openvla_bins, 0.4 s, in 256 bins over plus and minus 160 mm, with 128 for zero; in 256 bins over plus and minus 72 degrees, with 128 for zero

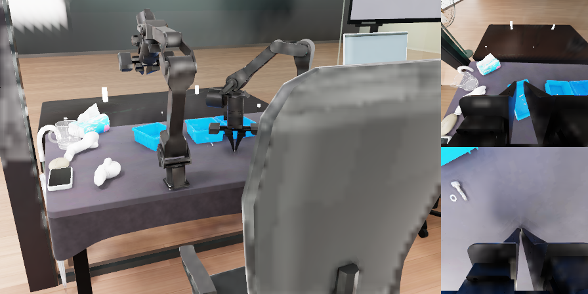R 51 4 1424, -1 94 35, 100 2 -2, 1. L -266 -263 1381, -29 34 89, 93 -12 35, 12. Camera 521, 0 -94 -35

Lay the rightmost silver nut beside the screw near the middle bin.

128 120 124 128 128 128 0 128 128 128 128 128 128 36
